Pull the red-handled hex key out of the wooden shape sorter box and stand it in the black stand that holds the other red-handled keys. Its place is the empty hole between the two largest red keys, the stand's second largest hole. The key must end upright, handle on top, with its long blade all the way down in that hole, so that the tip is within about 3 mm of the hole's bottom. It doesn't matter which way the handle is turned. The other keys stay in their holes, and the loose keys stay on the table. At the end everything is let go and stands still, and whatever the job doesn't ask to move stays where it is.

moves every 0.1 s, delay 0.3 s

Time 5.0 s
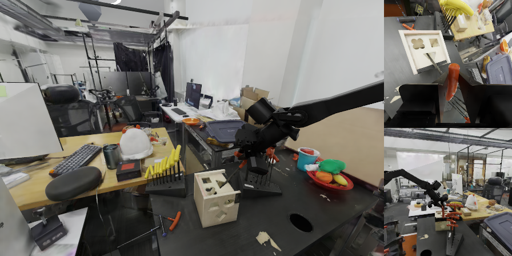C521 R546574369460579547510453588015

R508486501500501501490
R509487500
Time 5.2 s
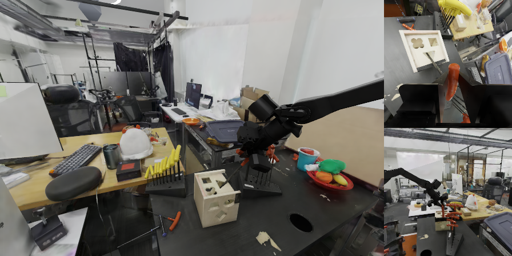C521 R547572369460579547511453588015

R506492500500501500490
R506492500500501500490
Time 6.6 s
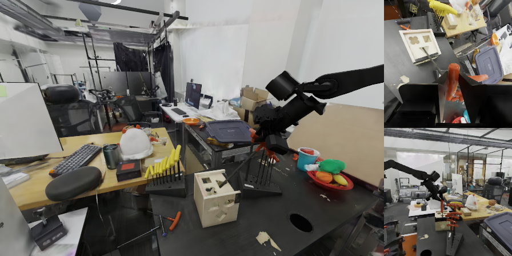C521 R559556370463579549517453587015

R510488499
R510489499500502500490
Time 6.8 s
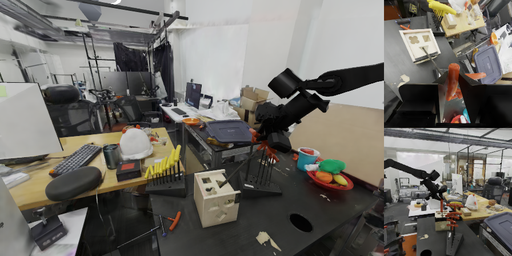C521 R561554370464579550517453587015

R510488499
R510487499501502500490
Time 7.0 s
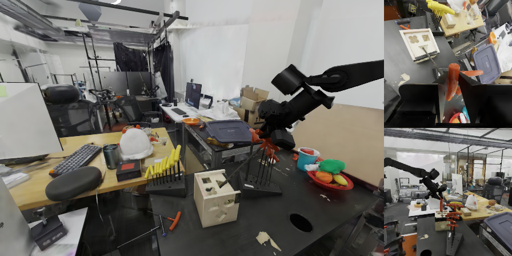C521 R563552369464579550518453587015

R507491499
R507492500
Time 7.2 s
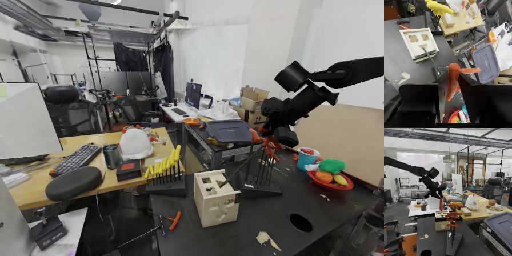C521 R565550369465579550519453586015

R508490500
R510487500
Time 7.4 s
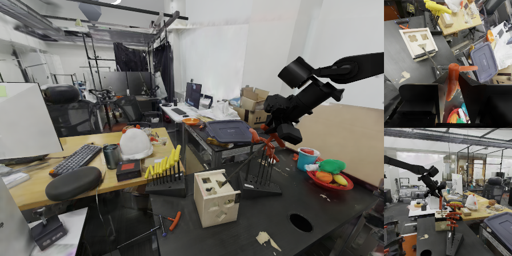C521 R566548369465579551520453586015

R510486500
R509488499
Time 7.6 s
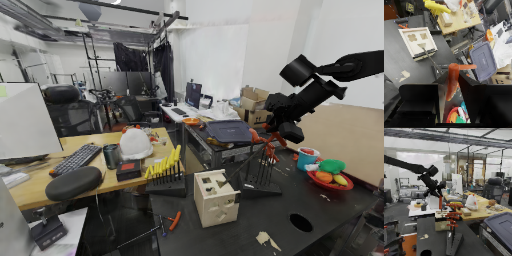C521 R568546369466579552521453586015

R510488500500501500490
R510488499
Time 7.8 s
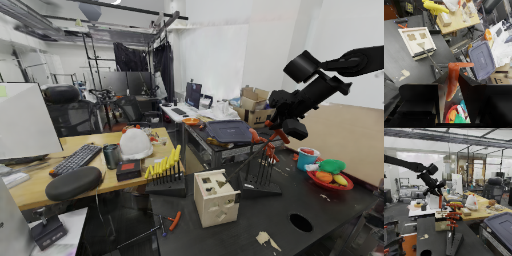C521 R570544369466579552521453586015

R510488500
R506491500
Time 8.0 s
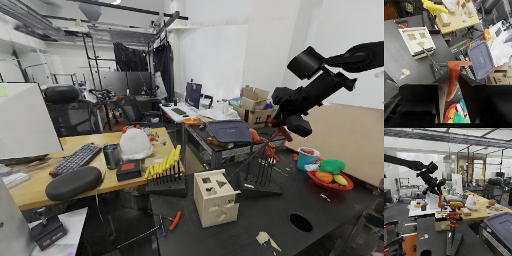C521 R572541369466579552521453586015

R507491500
R508490500
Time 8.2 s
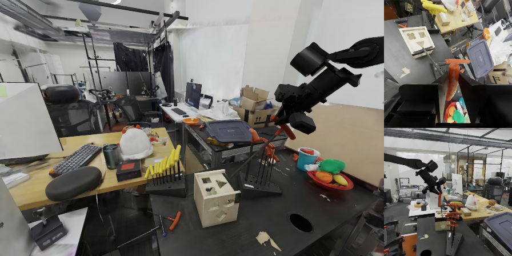C521 R574539369467579552522453586015

R507491500
R504494500
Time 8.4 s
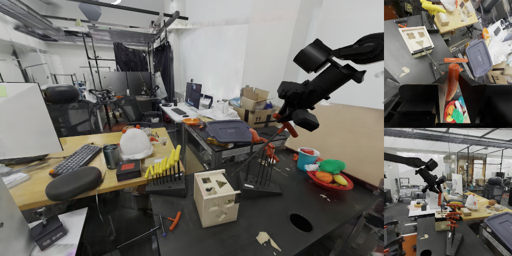C521 R575537369467579552522453586015

hold
hold
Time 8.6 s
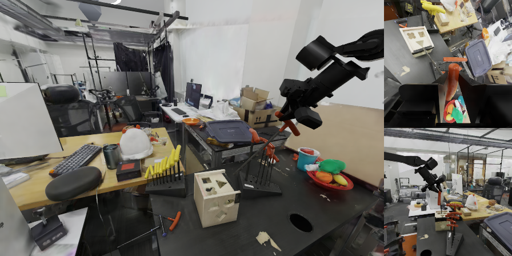C521 R577536370466579552522453586015

hold
hold
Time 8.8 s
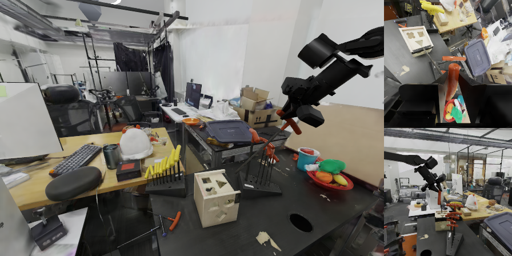C521 R577535370467579552522453586015

R500500500
R498502499501497499490
R498504498503493497490
R496507497504489494490
R495509496505486493490
